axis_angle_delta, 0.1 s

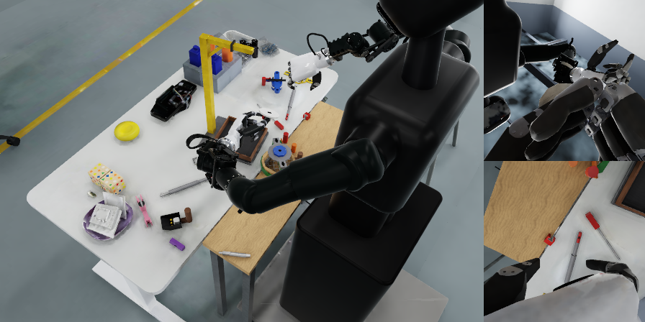R 373 -174 213, 3 -9 -100, 80 60 -3, 51, tips -14 109 193, -15 184 200, -26 128 150, -48 134 143, -69 139 137. L 364 33 236, -43 -81 39, 76 -56 -33, 17, tips 57 136 191, 60 177 200, 60 135 146, 80 139 136, 101 145 128. Camera -145 775 1143, 40 -48 -78, -77 -64 0

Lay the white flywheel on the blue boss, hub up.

right position: 0.0 0.2 0.2; rotation: 0.59 -0.46 0.66 0.3; gripper: 5.6; thumb: 0.0 0.0 0.0; index: 0.0 0.0 0.0
left position: 0.0 -0.1 0.0; rotation: -0.90 0.41 -0.15 0.2; gripper: 0.0; thumb: 0.0 0.0 0.0
